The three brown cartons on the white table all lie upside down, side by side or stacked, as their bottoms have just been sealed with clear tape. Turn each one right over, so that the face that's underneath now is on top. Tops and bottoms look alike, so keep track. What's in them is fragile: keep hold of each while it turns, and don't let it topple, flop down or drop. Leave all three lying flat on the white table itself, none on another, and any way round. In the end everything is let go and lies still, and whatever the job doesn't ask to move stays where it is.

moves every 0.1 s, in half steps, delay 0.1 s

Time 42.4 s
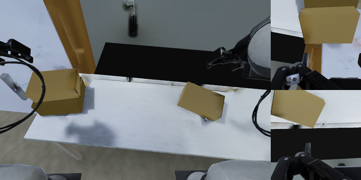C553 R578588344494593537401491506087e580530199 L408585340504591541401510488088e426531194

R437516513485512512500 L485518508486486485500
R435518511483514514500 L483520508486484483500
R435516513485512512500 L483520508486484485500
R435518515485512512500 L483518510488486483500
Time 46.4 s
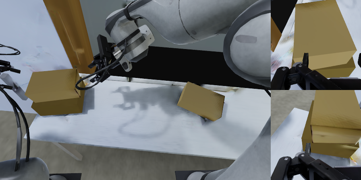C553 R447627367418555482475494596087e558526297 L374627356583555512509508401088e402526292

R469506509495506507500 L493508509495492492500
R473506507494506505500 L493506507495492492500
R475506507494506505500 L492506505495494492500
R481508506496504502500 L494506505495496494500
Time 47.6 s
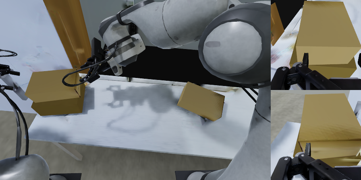C553 R437630369414548484482500598087e554533304 L371630357586548515517500401088e398532297

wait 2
R500526502 L504524502
R500550504 L508548503
R492568503 L517570506
R484566502 L523570508
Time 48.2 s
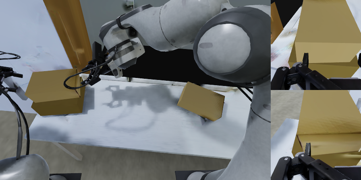C553 R437639369414548484482501598087e552536306 L373638358586548515517500401088e397534299

R486536499 L515538505
R484516500 L514518503
R480504500 L519508504
R467506493 L535510506
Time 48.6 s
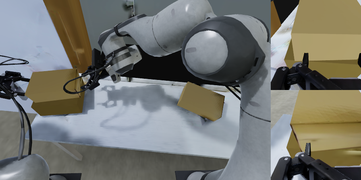C553 R434644369414548484482500598087e550540310 L377644359587548515517500401088e397536301

R459506490 L545508507500500498500
R469496495500500502500 L533500505
R475494495 L530496499
R477480494 L530484499499506494500
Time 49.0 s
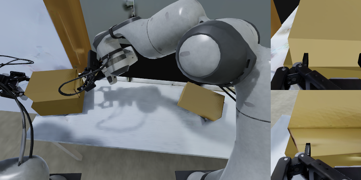C553 R430645368414549484482500598087e548541310 L380645360586549516519500402088e399534301

R478466496 L530470499499506494500
R487442489500504504500 L536448502499510494500
R496428482498508504500 L544436501499516494500
R494448483498508504500 L544456499500514496500
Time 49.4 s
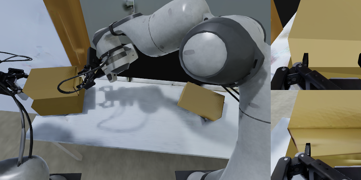C553 R431638368414549487485500599087e549539308 L381637362586548514516500401088e400532299

R485476489 L534486497498508496500
R475496493 L527504491497504494500
R475492495 L528498495499504494500
R476482496 L528494497499506494500
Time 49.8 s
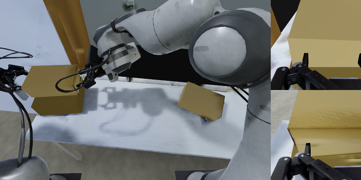C553 R432637367414549488486500599087e551535305 L382636362586549512514500401088e401531298

R478484496 L528494497499506494500
R477484494 L530494495499506494500
R477484494 L530494495499506494500
R477484494 L530494495499506494500
R477484494 L530494495499506494500
R477484494 L530496495499506494500
R477484494 L530496495499506494500
R477484494 L530496495499506494500
R483474494509498509500 L536484496509506493500
R487464495518498514500 L544474497519506490500
R495452492524498520500 L554460496529504487500
